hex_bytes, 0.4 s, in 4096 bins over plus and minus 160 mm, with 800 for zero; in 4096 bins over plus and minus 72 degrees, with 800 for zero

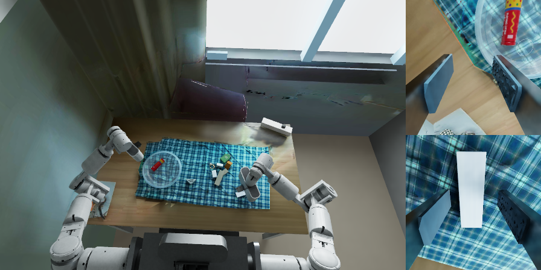R 241 1260 338, 0 100 0, -30 0 95, 52. L -355 1155 506, 6 99 8, 75 1 -67, 41. Camera 1288, 1 87 49, 100 -1 0

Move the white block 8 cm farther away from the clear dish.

7FD7F88717F67FE801E068008008008008008008FF
